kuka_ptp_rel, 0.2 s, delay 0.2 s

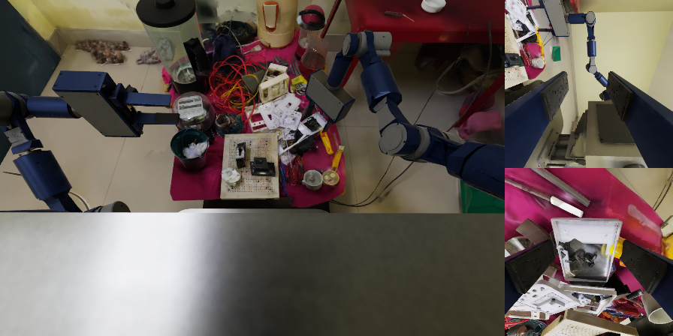R joints -43 100 102 -40 -15 87 56, 609 -235 56, -1 0 -100, -83 -56 1, 84. L joints -105 -95 71 -113 -92 111 -37, 416 177 358, -1 -100 -3, -1 -3 100, 50. Torso joints 112. Base. Head 0 66. Camera 120 0 723, 41 1 -91, 0 -100 0

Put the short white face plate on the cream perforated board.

R: PTP_REL {A1 0.35, A2 -0.08, A3 0.13, A4 0.99, A5 -0.06, A6 -0.77, A7 0.32}
R: GRIP(83.5)
